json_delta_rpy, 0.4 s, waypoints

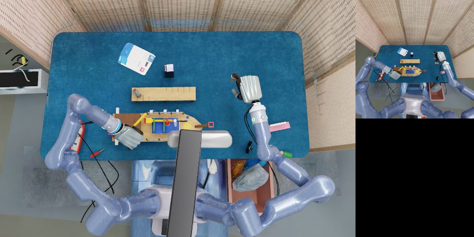R 501 -200 331, 19 65 -74, 88 23 42, 25, tips -32 85 129, -31 132 131, -28 83 92, -42 84 79, -72 98 93. L 287 240 232, 23 35 -91, -60 -69 -42, 8, tips 15 87 120, 12 119 121, 15 85 84, 29 85 71, 58 99 87. Camera 167 9 1422, 17 1 -99, 6 -100 0

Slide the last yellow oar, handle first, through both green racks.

{"right": {"position": {"x": 0.0, "y": 0.0, "z": 0.2}, "grip": 0.33, "thumb": {"thumb_x": 0.2, "thumb_y": 0.4, "thumb_z": -0.3}, "index": {"index_x": 0.0, "index_y": -0.1, "index_z": 0.0}, "little": {"little_x": 0.1, "little_y": -0.1, "little_z": -0.1}}, "left": {"position": {"x": 13.5, "y": 35.8, "z": -62.5}, "rotation": {"roll": 3.5, "pitch": -2.3, "yaw": -25.7}, "grip": 0.00, "thumb": {"thumb_x": 0.1, "thumb_y": -0.2, "thumb_z": 0.1}}}
